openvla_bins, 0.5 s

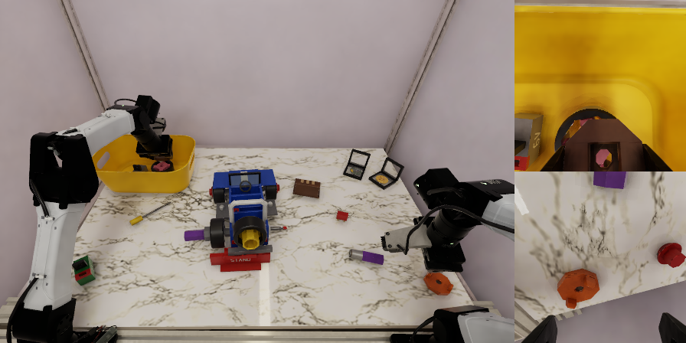R 412 197 613, 20 62 76, 14 -78 61, 76. L -337 -58 905, 2 37 93, 100 -2 -1, 58. Camera 647, 1 -76 -65

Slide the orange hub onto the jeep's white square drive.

143 143 134 108 133 113 208 128 128 128 128 129 128 48
